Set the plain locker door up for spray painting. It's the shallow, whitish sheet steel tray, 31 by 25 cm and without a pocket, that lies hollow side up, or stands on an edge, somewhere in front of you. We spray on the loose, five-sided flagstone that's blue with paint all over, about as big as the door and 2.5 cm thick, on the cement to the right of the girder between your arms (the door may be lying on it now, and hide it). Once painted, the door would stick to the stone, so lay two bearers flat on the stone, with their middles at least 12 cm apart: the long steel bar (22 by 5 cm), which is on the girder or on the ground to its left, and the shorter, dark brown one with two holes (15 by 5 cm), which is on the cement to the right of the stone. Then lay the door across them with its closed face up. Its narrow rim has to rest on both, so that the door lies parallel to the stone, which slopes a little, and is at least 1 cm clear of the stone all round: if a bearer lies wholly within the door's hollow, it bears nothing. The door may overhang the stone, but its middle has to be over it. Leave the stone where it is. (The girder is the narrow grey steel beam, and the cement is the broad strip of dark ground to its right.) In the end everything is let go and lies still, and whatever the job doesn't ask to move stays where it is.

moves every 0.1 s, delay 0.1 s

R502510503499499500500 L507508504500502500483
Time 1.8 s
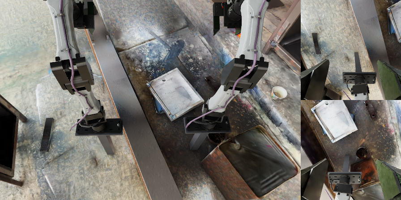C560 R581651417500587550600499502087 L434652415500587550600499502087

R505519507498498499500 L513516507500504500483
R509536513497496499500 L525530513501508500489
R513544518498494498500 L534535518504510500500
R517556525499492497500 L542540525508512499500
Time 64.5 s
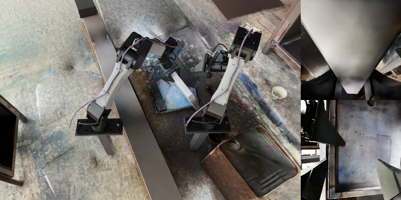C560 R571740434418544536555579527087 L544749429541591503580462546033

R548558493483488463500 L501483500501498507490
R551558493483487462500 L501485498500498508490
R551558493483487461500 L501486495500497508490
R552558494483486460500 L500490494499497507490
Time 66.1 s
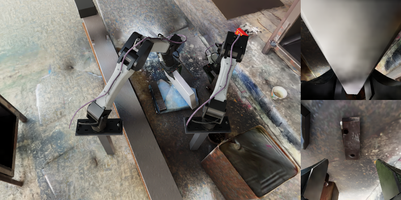C560 R614777447495600503589503545087 L544746429530595504583471548033

R505513491495499494500 L501495502
R504511492495499495500 L501496502
R503507494497499496500 L500497501
R503502498499500497500 L500498501
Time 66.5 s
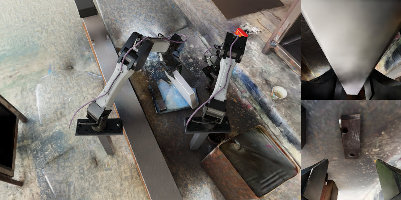C560 R614781444499600499589502546087 L544745429531595505583471548033

R502498500
hold
hold
hold
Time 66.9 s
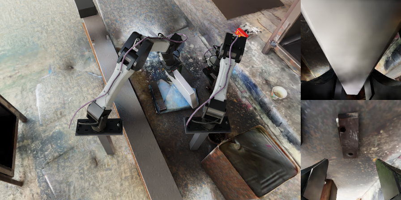C560 R615781445501600499589500547087 L544744429531595505583470548033

hold
hold
hold
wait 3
R500498502
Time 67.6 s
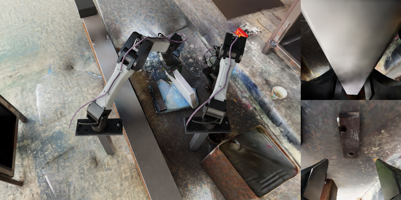C560 R615781444501600498589500547087 L544744429531595505583470548033

R500498502
R500498502
R503505499501499500500 L494494498499501501490
R505513497502498500500 L489488496499502503490
R508525489502497500500 L478481491497504506490
R511535481501496501500 L470476487496506508490
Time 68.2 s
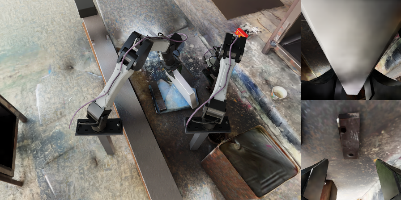C560 R615782444501600499588499547087 L544743429530595504584471547033

R511540479501496501500 L459480485495507511490
R511544478500497501500 L450489484494507514490
R508543481 L443501482493507517490
R505540487 L436513478491507520490
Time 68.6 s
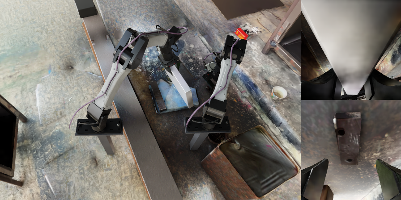C560 R617791439502600501587498550087 L537731427527596503588474539033

R504536494 L432521473489507522490
R506532500501499501500 L431525467487508523490
R505521500501499501500 L441531468487506521490
R502513496499500501500 L452534470488505518490
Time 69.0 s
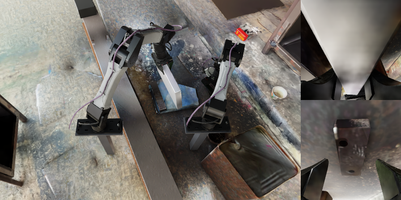C560 R617799438502600500586499551087 L526731426519598501592482535033

R502509493 L464529474489503514490
R502509493 L471525477490502512490
R502509493 L474522479491501511490
R502509493 L475522479491500511490
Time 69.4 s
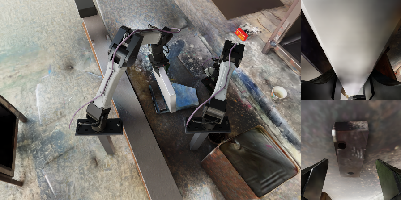C560 R617799439502600501586498551087 L522734424514599498594487532033

R501509493 L474522478490500511490
R501509493 L473522477490500512490
R502509493 L474520478490500511490
R501508493 L477517481491500510490
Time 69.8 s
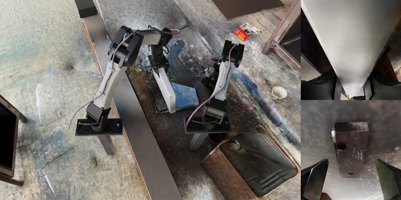C560 R617800438502600500586498551087 L521735423514599498594488532033

R501504495 L481512486493500509490
L486509489494500507490
L491509491495500505490
L494508492496500504490
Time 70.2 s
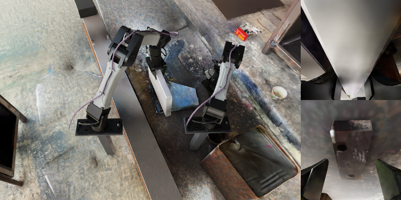C560 R618802437501600499586499551087 L517737421508600495594494532033

L496508493496500503490
L497508493496500502490
L498508494497500502490
L498506495
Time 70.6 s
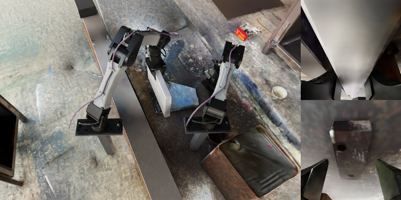C560 R618802437501600499586500551087 L516737421507600493594496533033

L499503497
L500500498
hold
hold
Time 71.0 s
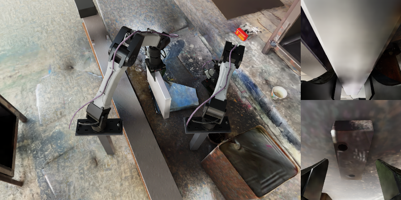C560 R618801437501600499586500551087 L516739420506599492594497533033

hold
R500503501
R500507500
R501507500500500500460
R500507498500500500460
R499506496499500501460
R501505498500500500460
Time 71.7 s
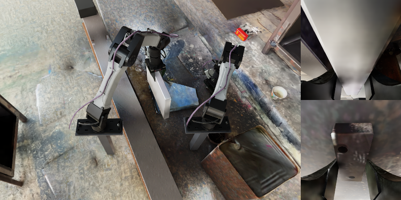C560 R617802437500600499586501551048 L516739420505599491595498533033

R502505498500500499460
R502505498500500499460
R501505498
R501505498
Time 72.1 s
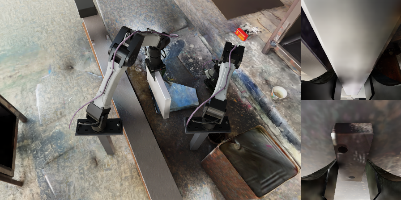C560 R617802437500600499586501551048 L516739420505599491595498533033

R501504498
R501504499
R501504499
R501496499
R501489499
R499472499
R497456499500498499490
R484443500500491499490
R473430505499485499490
R460423518501477497490
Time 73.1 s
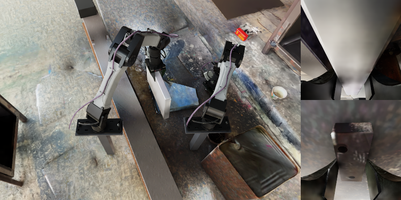C560 R614802431497600497584504554048 L516739420505599491595498533033

R452418537506470494490
R446422550510466493490
R444430550511466493490
R427445544510466500490
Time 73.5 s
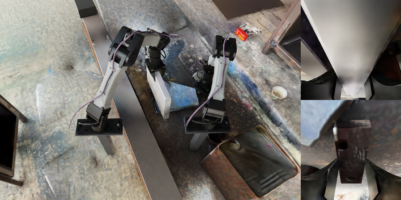C560 R602792429506599491567503574047 L516739420505599491595498533033

R409459537508465505490
R399473531506467510490
R392486525504469516490
R400506518503477521490
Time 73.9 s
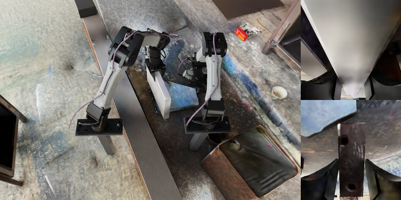C560 R593783437526597498540492591044 L516739420505599491595498533033

R414523509501484523460
R460525503500494513494
R492526503501501506500
R500500500500500500500
